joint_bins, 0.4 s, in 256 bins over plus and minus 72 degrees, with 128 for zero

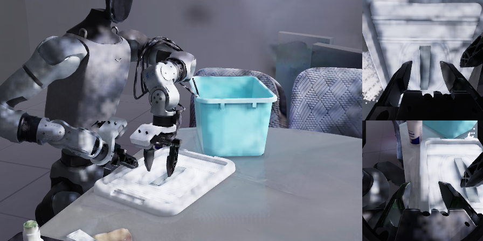R joints 21 -33 9 -37 -5 7 61, 104 -61 33, 16 82 -56, 98 -20 -2, 53. L joints -97 6 -80 7 -54 78 -26, 202 -78 38, -5 -14 -99, -98 20 2, 53. Camera 612 -935 451, -36 88 -30, 92 38 0

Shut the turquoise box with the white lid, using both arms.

126 129 130 136 126 122 126 113 131 126 124 132 130 124 129 112
